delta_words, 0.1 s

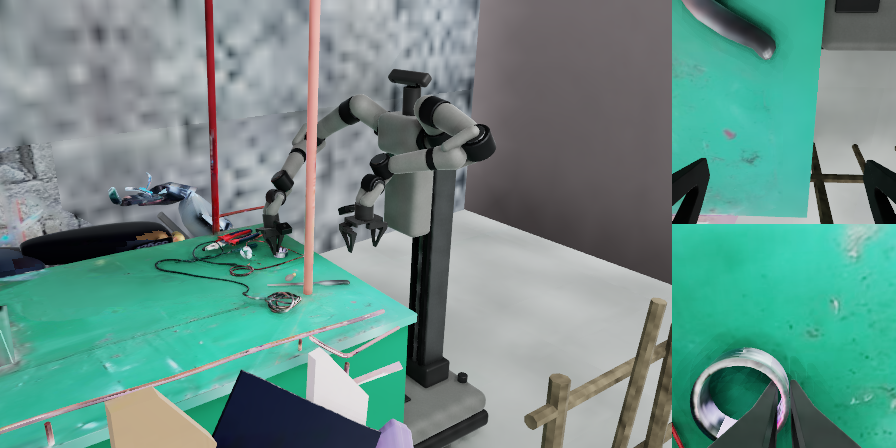R -211 797 1900, 11 98 -18, -83 -1 -56, 7. L 81 676 1657, -2 100 -1, 83 3 56, 89. Camera 817, 0 34 94, 100 0 0

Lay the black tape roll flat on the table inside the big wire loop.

R right 0 tipaway 0 close 4 L right 2 down 2
